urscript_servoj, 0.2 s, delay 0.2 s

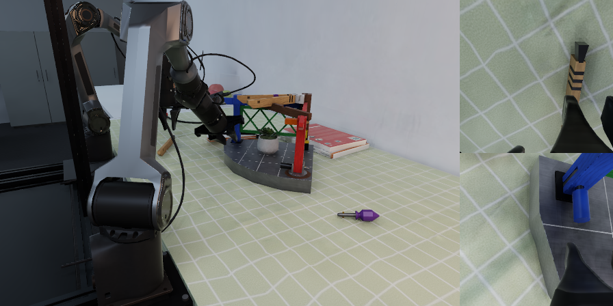R joints 57 114 -74 -68 22 55, 342 94 68, 63 33 -71, 71 -62 34, 28. L joints 6 83 -45 -3 57 -51, 227 318 66, 1 -1 -100, 85 -53 1, 22. Camera -46 -676 337, 42 84 -34, 89 -45 0
servoj([1.0004, 1.9971, -1.2908, -1.1793, 0.3812, 0.9619]) # right
rq_move(183) # right
servoj([0.1093, 1.4486, -0.7798, -0.0585, 0.9882, -0.8836]) # left
rq_move(198) # left

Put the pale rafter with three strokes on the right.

servoj([0.9960, 1.9987, -1.2898, -1.1761, 0.3842, 0.9549]) # right
rq_move(181) # right
servoj([0.1072, 1.4699, -0.7631, -0.0601, 0.9540, -0.8782]) # left
rq_move(196) # left
